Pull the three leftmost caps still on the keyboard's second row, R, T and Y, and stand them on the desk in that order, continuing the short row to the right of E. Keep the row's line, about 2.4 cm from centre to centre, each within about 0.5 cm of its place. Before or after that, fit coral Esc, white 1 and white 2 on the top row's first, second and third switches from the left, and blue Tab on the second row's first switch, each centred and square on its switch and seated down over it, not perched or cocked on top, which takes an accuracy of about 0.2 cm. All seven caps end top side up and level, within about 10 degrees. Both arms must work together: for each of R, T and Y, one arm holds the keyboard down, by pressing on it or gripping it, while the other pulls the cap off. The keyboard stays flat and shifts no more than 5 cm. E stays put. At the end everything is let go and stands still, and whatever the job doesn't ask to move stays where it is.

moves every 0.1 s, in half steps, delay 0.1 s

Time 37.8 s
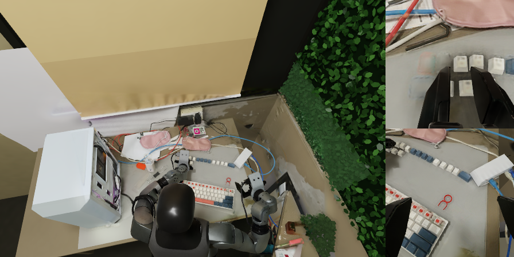C558 R561741331469560574594506535082e564735267 L493782376510566575599499488020e453741314

L499512518
L501516514
L500516510
L498514506
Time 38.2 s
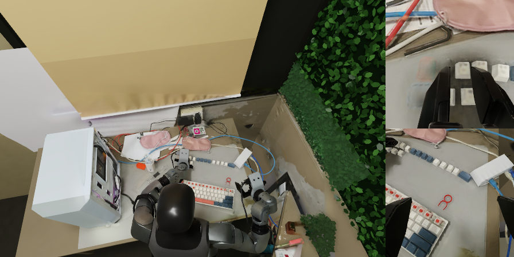C558 R561741331469560574594506535082e564735267 L493784379510566574599499488020e455741315

L500512502
L502508500
L500506500
L502506498
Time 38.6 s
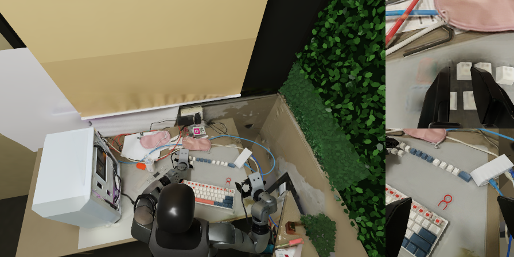C558 R561741331469560574594506535082e564735267 L492785379510566575599499489020e456741315

L502506498
L500506496
L500506496
L502504496
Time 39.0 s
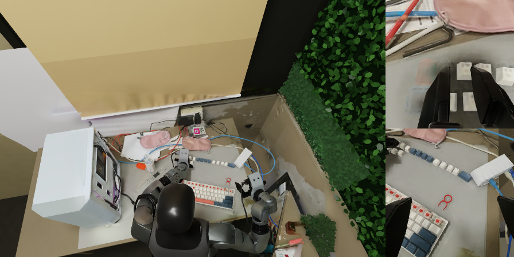C558 R561741331469560574594506535082e564735267 L492785379509565575599499488020e456741315

L502504496
L500504496
L500504496
L500504496
L500504498
L500504498
L498504498
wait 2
L500494506506500500500
L501486512512500499500
L501476518520500499500
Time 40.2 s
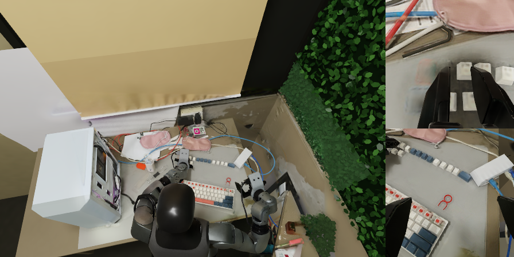C558 R561741331469560574594506535082e564735267 L493785379510564576599500488020e456741314

L503464524526500497500
L504460502512498497500
L503458478498498498500
L500472462486498499500
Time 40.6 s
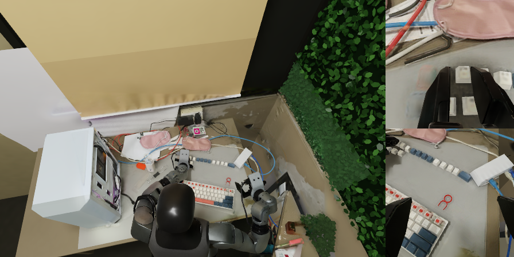C558 R561741331469560574594506535082e564735267 L492782379509561579599502488020e455742313

L504484460484498497500
L507492484492498496500
L506496508
L503496522504496496500
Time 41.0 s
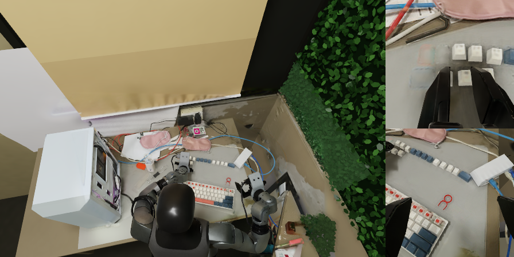C558 R561741331469560574594506535082e564735267 L493784373508568573599502488020e453742313

L505494524504496496500
L503488520506498496500
L503486516506498498500
L503482514508498496500
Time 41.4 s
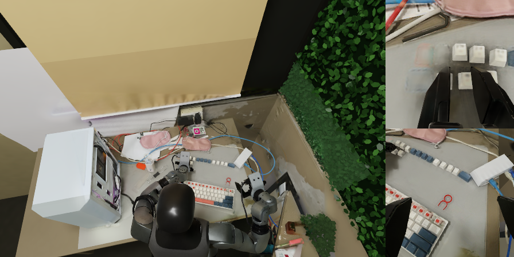C558 R561741331469560574594506535082e564735267 L493785374509568572599501488020e454742313

L499482514508498498500
L503482514508498498500
L503484512506498498500
L502484510
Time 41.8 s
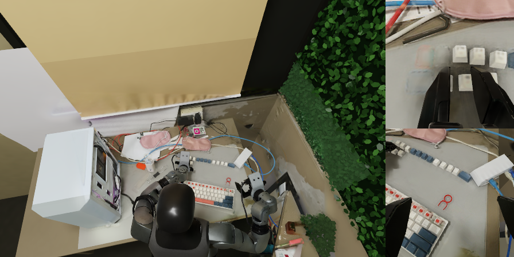C558 R561741331469560574594506535082e564735267 L493784375508567574599501488020e454742313

L502490506
L502494504
L502496502
L500498502
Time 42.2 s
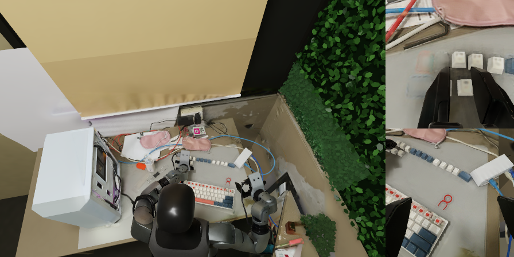C558 R561741331469560574594506535082e564735267 L493783376508566575599500489020e454742314

hold
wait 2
L496504510
L497506518
L495510522
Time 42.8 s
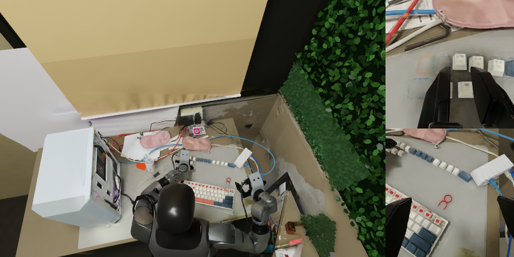C558 R561741331469560574594506535082e564735267 L493783378508566575599500489020e455741314

L497514520
L497516514
L496516508
L498512502
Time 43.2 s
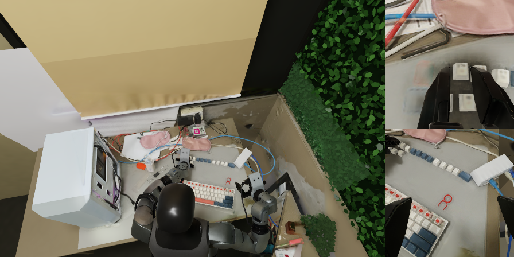C558 R561741331469560574594506535082e564735267 L493785380508566575599499489020e457740315

L498508500
L500504500
L500504498
L500504498
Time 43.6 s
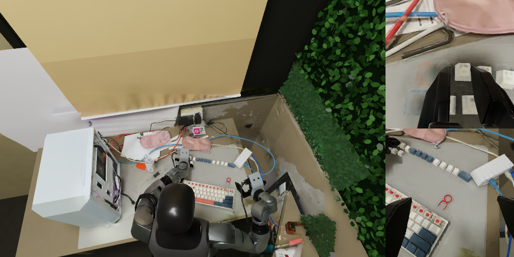C558 R561741331469560574594506535082e564735267 L493786380508566575599500490020e458740315

hold
hold
hold
hold
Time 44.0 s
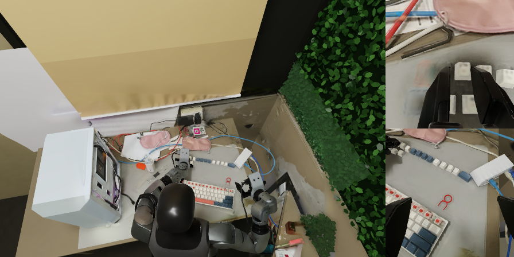C558 R561741331469560574594506535082e564735267 L493786380508566575599500489020e458740315

hold
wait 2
L500500500500500500479
L500500500500500500479
L500500500500500500488
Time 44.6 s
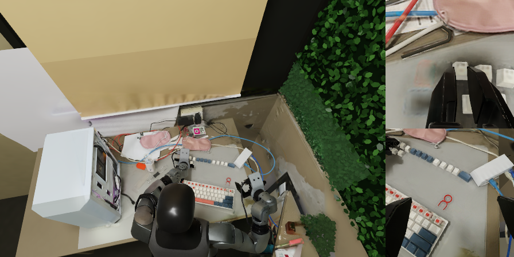C558 R561741331469560574594506535082e564735267 L493786380508566575599500489012e458740315

L500500500500500500488
L500500500500500500488
L500492506506500500490
L501484512512500497490
L503474518520500497490
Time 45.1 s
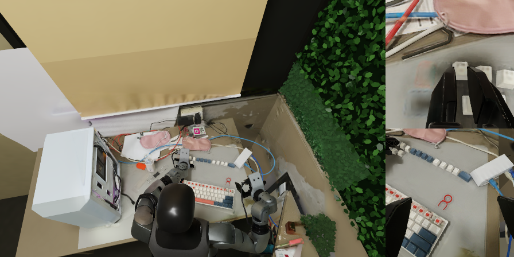C558 R561741331469560574594506535082e564735267 L493785381508564576599500490012e457740315

L505468520524502497490
R486512493502494500460e495502478 L502460500516502497490
R473524485506488502460e484512463 L501456476506504500490
R451554476512474503460 L507450438496504500490
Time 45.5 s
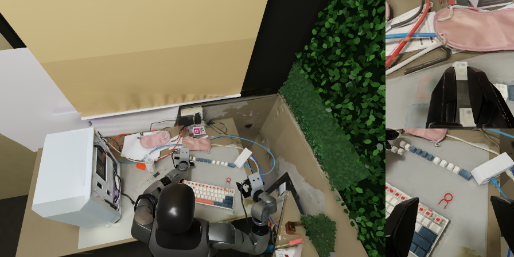C558 R559744330467561572593507537049e562737263 L492779382509556583599501489012e455741314

R439576473518466503460 L520448409490506498490
R433596471520460501463 L531450384490508496490
R437602475522458499480 L536458372490508498490
R445592479520462499500 L534478368490508498490
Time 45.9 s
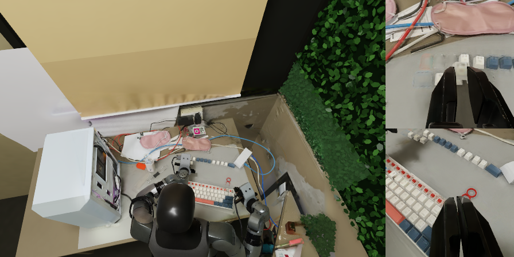C558 R550759324451551570584506554000e553742253 L497771364512560579599501485012e449744310

R453584480516466499500 L528494373490508500490
R467560485510476500500 L517514391490508500490
R475544489506482500500 L508524410492508500490
R484522495504490502500 L497528440496504500490
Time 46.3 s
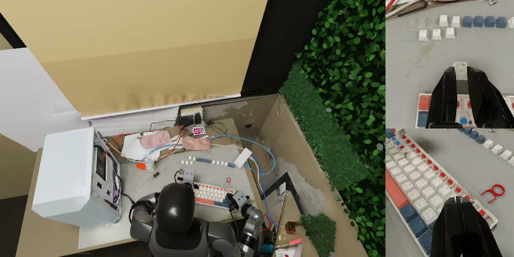C558 R544771322442547566575501566000e547745251 L500773345514565575598500481012e448749304

R490510496e508492496 L494524460
R492502498e510492494 L493514480
R492496500 L496506490
R492496500 L498502496
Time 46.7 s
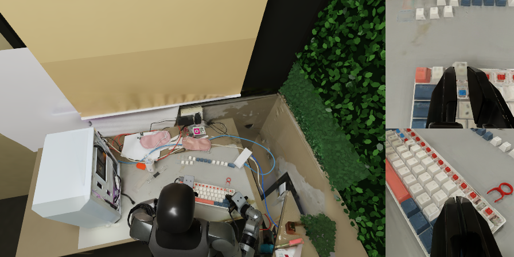C558 R543773322440547565573501568000e548744251 L499776340514565575598500481012e447751301

R494496500 L498502496
R496496500 L498502496
R496498500 L498502496
L500502496e502506490
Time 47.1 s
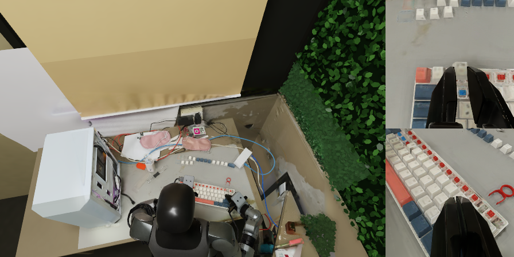C558 R543772322439546565573501568000e548744251 L499776340515565575598500481012e446751300

Le502506490
hold
L502496502
hold
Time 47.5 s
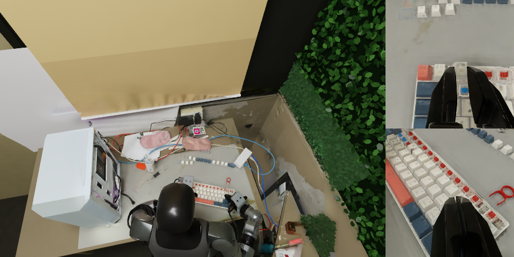C558 R543772322439546565573501568000e548744251 L498776340514565575598501481012e446752299

hold
hold
hold
hold
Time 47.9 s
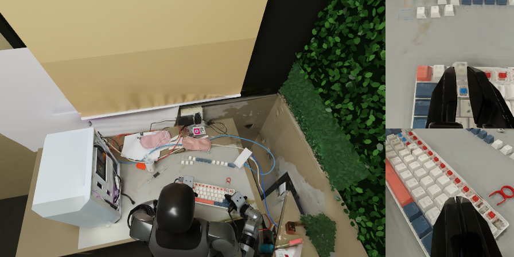C558 R543772322439546565573501568000e548744251 L499776340514565575598500481012e446752299

L496504500
L490506500
L490510500
L492510500
L496510500
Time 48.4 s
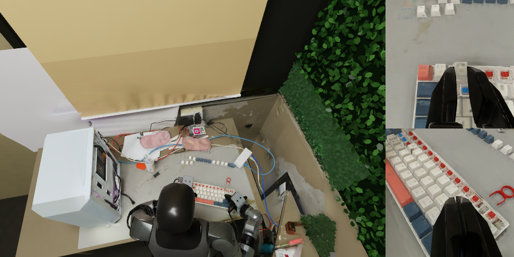C558 R543772322439546565573501568000e548744251 L498777340515565575598499480012e446752299

L496512500
L496514500
L496512498e503508484
L496510498e501508486
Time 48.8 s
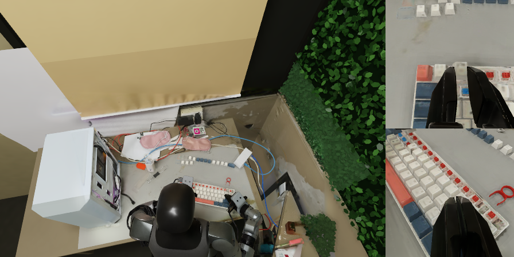C558 R543772322439546565573501568000e548744251 L498778340515565575598499480012e446752298

L496506500
L496502504
L496504502
L496504500
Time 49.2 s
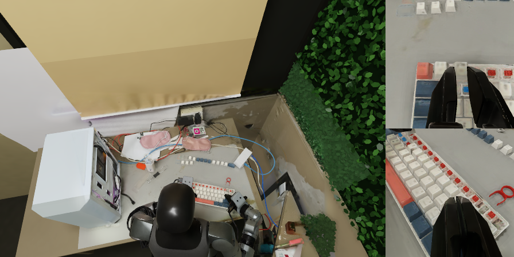C558 R543772322439546565573501568000e548744251 L498778340515565575598500481012e446753296

hold
hold
L496502500
L496502500
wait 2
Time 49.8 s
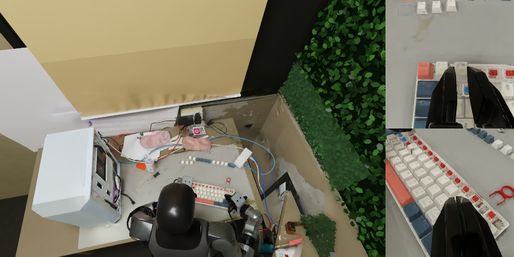C558 R543772322439546565573501568000e548744251 L497779340514565575598500481012e446753297

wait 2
L500498500498502500514
hold
L500496500
L502494500500500498491
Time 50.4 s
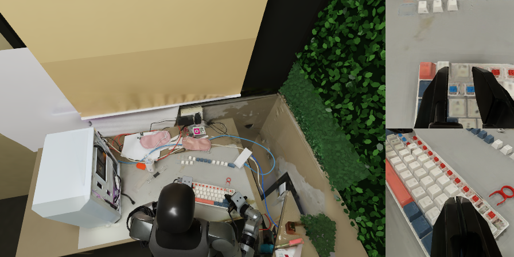C558 R543772322439546565573501568000e548744251 L497778340515566574598500480023e445753297

L502488500500500500490
L502482500500500500494
L500476500e508504498
L502474500e510504496
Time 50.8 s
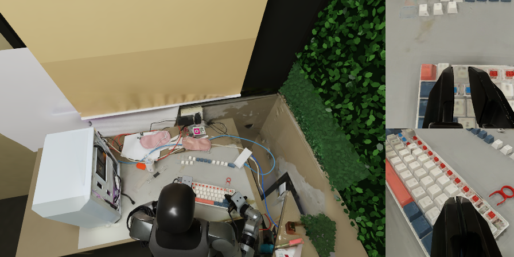C558 R543772322439546565573501568000e548744251 L497776340515565574598501480015e446753297

R490510504 L518476489
R480518507e496502500 L531480479
R482528507e496504502 L550498466500504498500
R488530503 L556516459
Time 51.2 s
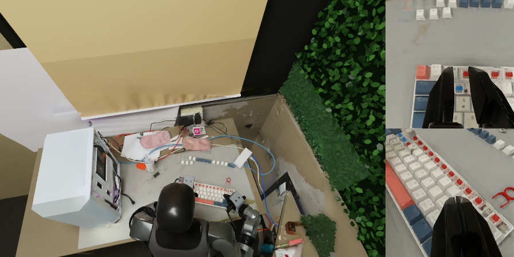C558 R540775322439546565573501568000e547745251 L503773336517566574598498479015e452755295

R498528500 L543524470e540516466
R502524500 L529524479502502504500e530514465
R502522500 L514516491
R500522500 L504506500
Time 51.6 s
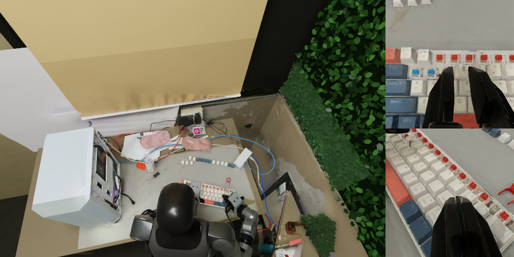C558 R540778322439546565573501568000e547745252 L507777333516566574598500479015e456756291

R498516500
R500510500 L504500498
R500508498 L504500498
R500508498 L504500498
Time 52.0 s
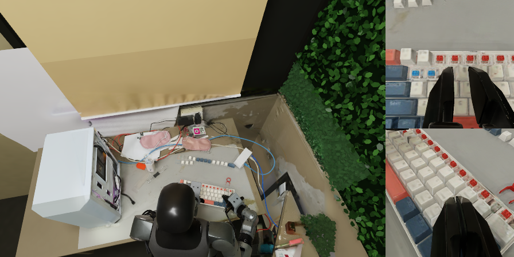C558 R540779323439545565573500568000e547746252 L507777333516565574598500479015e456756291

R500508498 L504500498
R500508498
R500508498
R500506498
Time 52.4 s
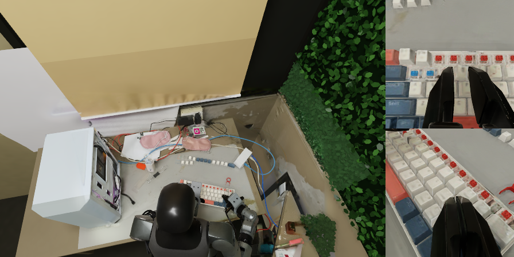C558 R540779323439545565573500568000e547746253 L508777333516565574598501479015e456756291

R500506498
R500506498
R500506498
R500504498
R500504498
R500504498
R500504498
R500504498
R500504498
R500504498
hold
R500504498
L478492511500500500490
L457482524500498500490
L434484537
L424492546
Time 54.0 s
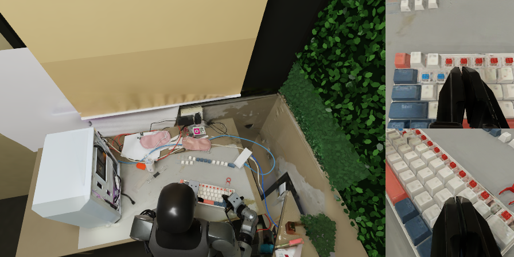C558 R540779323439545565573500568000e547746253 L502776336515565574598502479002e452756291

L438504537498498496500e452494494
L461506526498498494500e471498487
L481504515
L489496513
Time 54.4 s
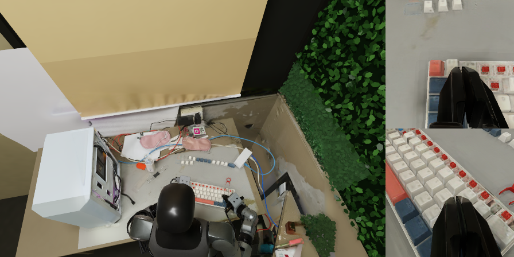C558 R540779323439545565573500568000e547746253 L494777340516566573598500479002e445755291

L492496506
L494498504
R500504498 L494498504
L494496504
L496498504
